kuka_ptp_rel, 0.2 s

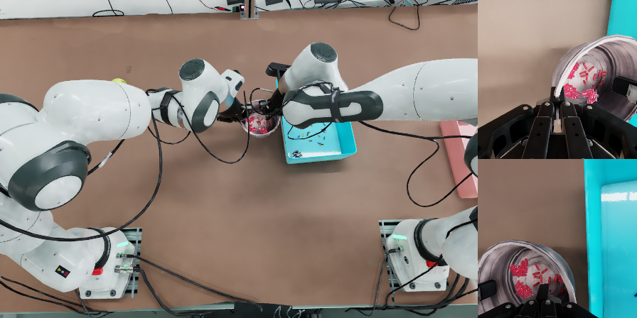R joints 32 22 13 -119 18 151 29, 427 -45 119, -1 31 -95, -1 -95 -31, 2. L joints -33 21 -13 -124 -24 158 -28, 418 47 113, 2 -35 -94, 6 -93 35, 6. Camera -20 55 1069, 30 1 -96, -3 -100 -2

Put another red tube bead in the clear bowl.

R: PTP_REL {A1 0.69, A2 -0.06, A3 -0.64, A4 -0.03, A5 0.31, A6 0.01, A7 -0.18}
R: GRIP(0.0)
L: GRIP(0.2)
